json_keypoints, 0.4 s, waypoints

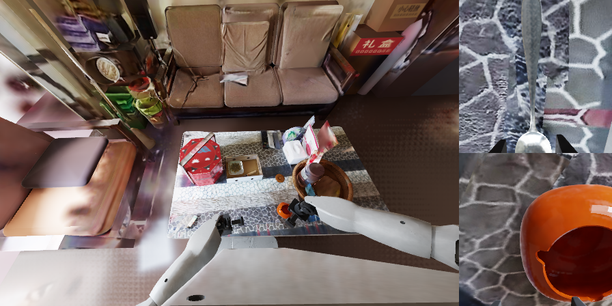R 292 -296 100, 1 -1 -100, 72 70 0, 36. L 233 89 52, 3 -16 -99, -99 -15 0, 26. Base. Camera 158 59 997, 52 1 -86, -1 -100 -2
{"right": {"points": [291.7, -295.4, 219.7, 272.4, -315.9, 99.7, 312.3, -276.9, 99.6]}, "left": {"points": [230.1, 108.4, 170.5, 210.4, 85.3, 52.1, 255.8, 92.2, 52.2]}, "base": [0.0, 0.0, 0.000]}

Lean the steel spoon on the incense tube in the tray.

{"right": {"points": [291.5, -295.5, 219.7, 271.7, -316.5, 99.7, 313.0, -276.4, 99.6]}, "left": {"points": [228.2, 101.3, 137.6, 207.5, 78.1, 19.4, 253.1, 85.3, 19.0]}, "base": [-0.1, 0.0, 0.000]}
